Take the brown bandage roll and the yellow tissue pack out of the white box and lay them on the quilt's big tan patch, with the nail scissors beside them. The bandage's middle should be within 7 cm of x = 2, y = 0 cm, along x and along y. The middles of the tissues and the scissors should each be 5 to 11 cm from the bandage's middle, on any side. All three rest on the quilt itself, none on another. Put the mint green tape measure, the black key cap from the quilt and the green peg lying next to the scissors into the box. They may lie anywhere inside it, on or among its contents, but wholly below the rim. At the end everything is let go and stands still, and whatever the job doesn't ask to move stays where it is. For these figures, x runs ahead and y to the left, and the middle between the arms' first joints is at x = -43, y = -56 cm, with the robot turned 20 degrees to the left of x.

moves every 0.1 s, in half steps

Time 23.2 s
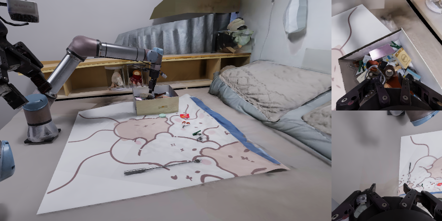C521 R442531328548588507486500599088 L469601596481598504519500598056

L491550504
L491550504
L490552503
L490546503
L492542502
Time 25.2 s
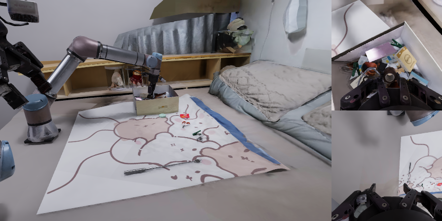C521 R442531328548588507486500599088 L467609596481598503519501598043

L508448494
L509446496
L507444492
L506446490
L506446488
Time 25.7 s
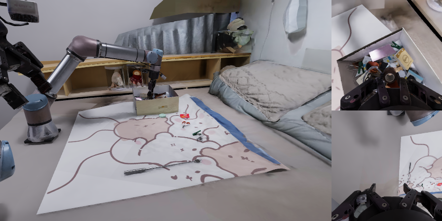C521 R442531328548588507486500599088 L468602595480598503519501598043

L503444488
L503446488
L502458490
L503470492
L502480495
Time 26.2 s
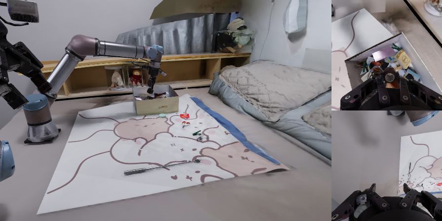C521 R442531328548588507486500599088 L468596594480598503519501598043

L503486496
L504490498
L504492498
L502494499
hold
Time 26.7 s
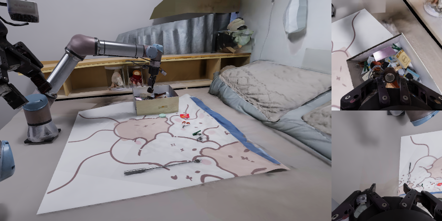C521 R442531328548588507486500599088 L468594593481598503519500598043

hold
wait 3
L504502489499504498490
L514502456495516494490
L527500403492530488490
L537498345485550483490
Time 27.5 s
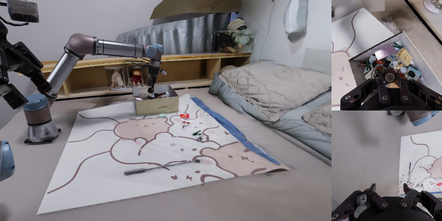C521 R442531328548588507486500599088 L470594589484599503525501597043

L539496289482566476490
L532496243477580471490
L522498290482566476490
L506500271481572474490
L489502264480576472490
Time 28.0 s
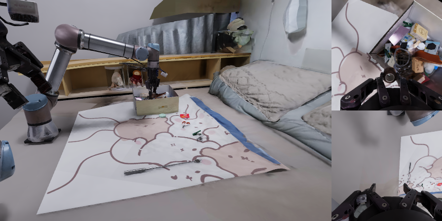C521 R442531328548588507486500599088 L474593556497600496557505582043

L471504250479582470490
L458506254479582470490
L452506284483574473490
L456506335486558480490
L468506391491538486490
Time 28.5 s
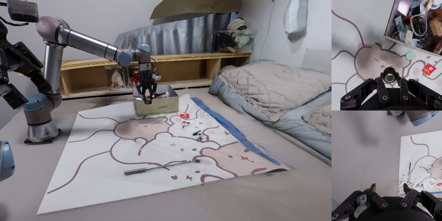C521 R442531328548588507486500599088 L469594523507599486584501554043

L479504437495522494490
L489504468498512496490
L495502485499506498490
L497502493
L498502496
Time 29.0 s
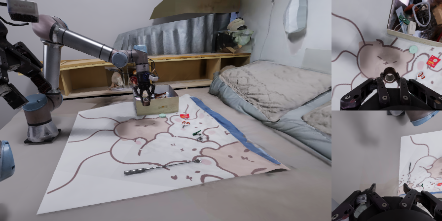C521 R442531328548588507486500599088 L468594517509598484588500547043

hold
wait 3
L501512497
L500522496
L500534491
L499544489
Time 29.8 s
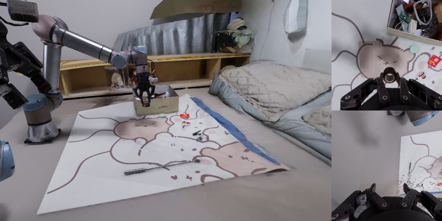C521 R442531328548588507486500599088 L467596516509598484588500547043

L498548487
L500550487
L500550487
L500550487
L499550489
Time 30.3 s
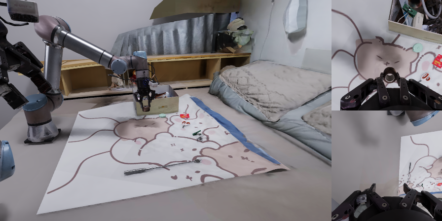C521 R442531328548588507486500599088 L467603514509598484588500547043

L500550491
L500552491
L499552494
L499552494
L499552494
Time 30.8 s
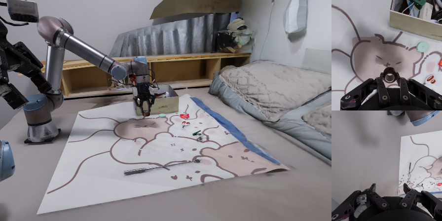C521 R442531328548588507486500599088 L467610513509598484588500547043

L499552494
L501552493
L499552494
L500552496
L498552496
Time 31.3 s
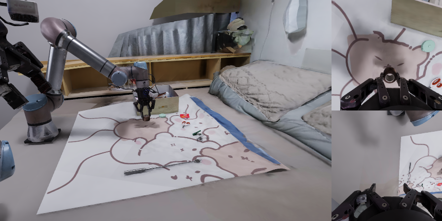C521 R442531328548588507486500599088 L467618512509598484588500547043

L499552498
L499554498
L499554498
L499552498
L499544498
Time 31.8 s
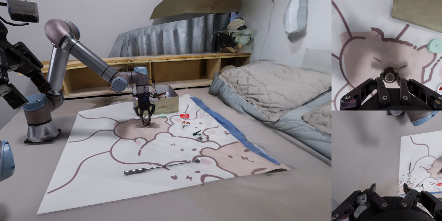C521 R442531328548588507486500599088 L467624511509598484588500547043

L499536498
L500528500
L500522500
L500516500500500500515
L500512500500500500514
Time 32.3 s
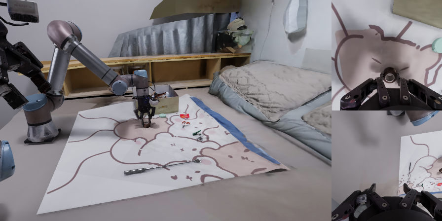C521 R442531328548588507486500599088 L467629511509598484588500547043

L500508500500500500514
L498506501501500502514
L498494501501500502512
L498480501
L500468500
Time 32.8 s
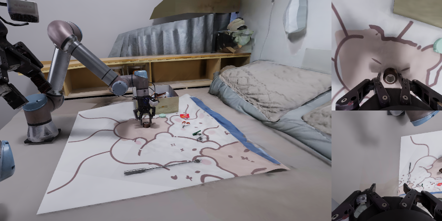C521 R442531328548588507486500599088 L467629511508598484588500547058

L503456501
L503450501499498498510
L503448501499498498510
L503446501499498498510
L503446501500500500510
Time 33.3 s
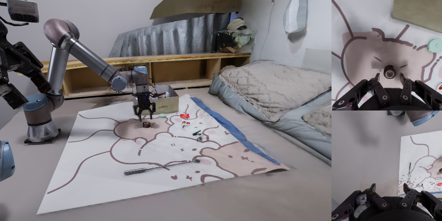C521 R442531328548588507486500599088 L467623511508598484588500547067

L501458502
L501470502
L501480502
L501488502
L503492501
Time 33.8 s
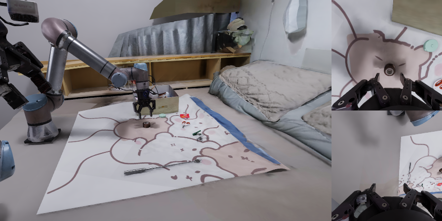C521 R442531328548588507486500599088 L467619511508598484588501547068

L503494501
hold
hold
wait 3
L508504512503500501500
L530506539510504502500
